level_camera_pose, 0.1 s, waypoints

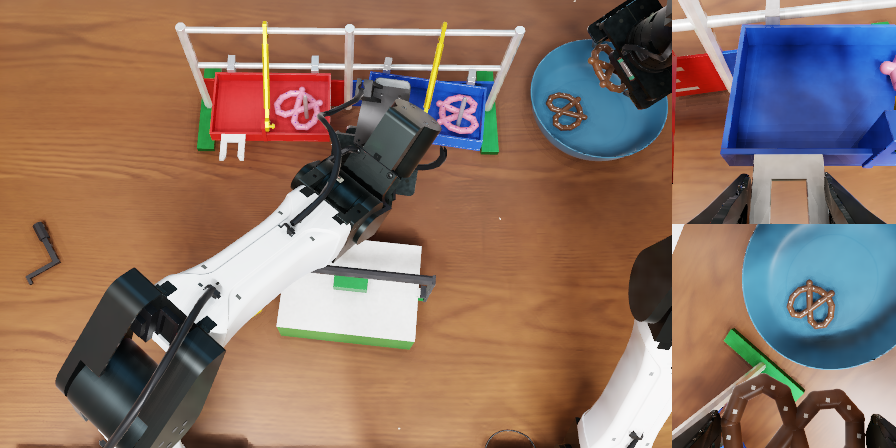R 337 688 449, -2 94 35, 54 30 -78, 66. L 54 757 380, 14 70 70, 99 -2 -17, 32. Camera 901, -1 94 33, 100 1 0
R584672362498594535554530422066 L514689345514570570599498483032

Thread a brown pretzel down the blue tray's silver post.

R584672362498594534554530421063 L515690345511567573599497487000
